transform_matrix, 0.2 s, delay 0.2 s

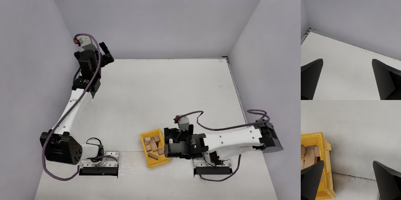R 94 -100 122, 75 16 -64, 17 -98 -5, 92. L 435 284 359, 97 17 -15, 20 -95 25, 92. Camera -169 29 963, 50 0 -87, 0 -100 0
right matrix: 0.640 0.171 0.749 0.094 0.076 -0.984 0.160 -0.100 0.765 -0.046 -0.643 0.122; gripper: 0.092
left matrix: 0.101 0.201 0.974 0.435 0.269 -0.949 0.167 0.284 0.958 0.245 -0.150 0.359; gripper: 0.092

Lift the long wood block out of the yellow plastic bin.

right matrix: 0.613 0.222 0.758 0.054 0.126 -0.975 0.184 -0.053 0.780 -0.017 -0.626 0.130
